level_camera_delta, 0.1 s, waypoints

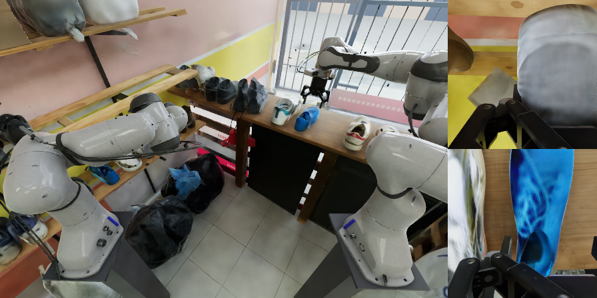R 477 613 1013, -9 98 -15, 80 -2 -61, 88. L -461 787 1073, -48 74 46, -63 7 -77, 66. Camera 720, -3 67 74, 100 4 0

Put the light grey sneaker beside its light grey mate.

R493514498500500500501 L500500500500500501462
